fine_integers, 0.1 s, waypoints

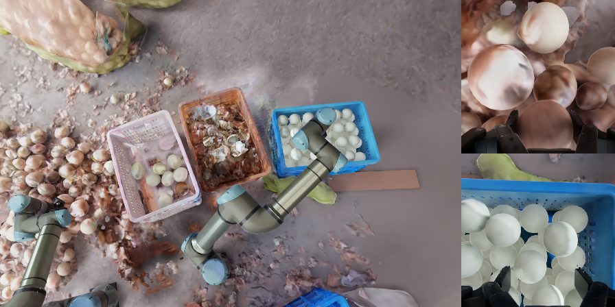R 482 -904 331, 1 -1 -100, 13 99 -1, 76. L 481 433 125, -4 0 -100, -78 63 4, 62. Camera 110 -401 1612, 30 -9 -95, -25 -97 1
48186,-90400,33065,2042,31236,-184,7598,48146,43305,12472,13403,-27973,-330,6236

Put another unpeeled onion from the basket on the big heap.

48116,-90322,33121,2001,31233,-181,7581,48148,43305,11580,13384,-27960,-360,2213
